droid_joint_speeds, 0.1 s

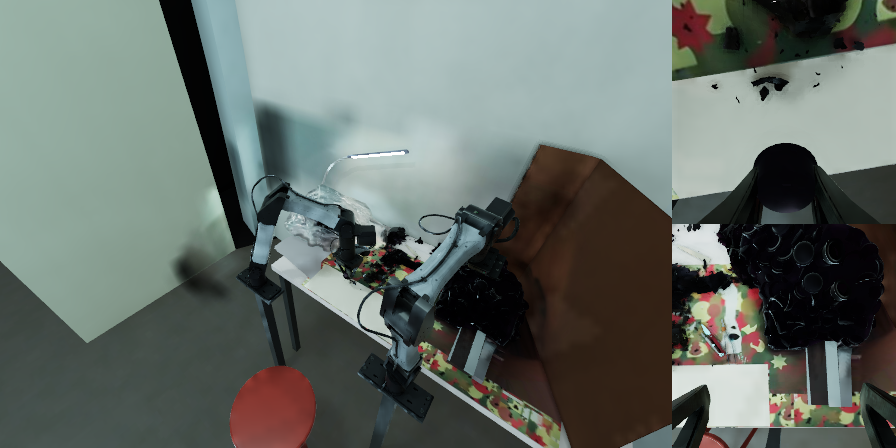R joints -12 77 99 -83 -7 -11, 279 -351 326, 49 1 -87, 1 -100 -1, 98. L joints -53 108 83 -63 3 -46, 211 16 96, -1 -7 -100, -12 -99 7, 34. Camera -382 -388 881, 63 49 -61, 62 -79 0

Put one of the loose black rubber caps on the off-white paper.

[0.00, 0.00, 0.00, 0.00, 0.00, 0.00, 0.00, -0.15, 0.24, -0.08, 0.24, -0.04, -0.10, 0.71]
